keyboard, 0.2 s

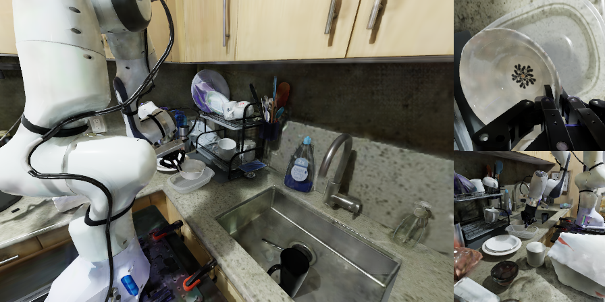R -226 459 784, 31 94 15, -86 34 -37, 7. Camera 702, 1 41 91, 100 -2 0

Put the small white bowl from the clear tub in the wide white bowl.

> f1 x7
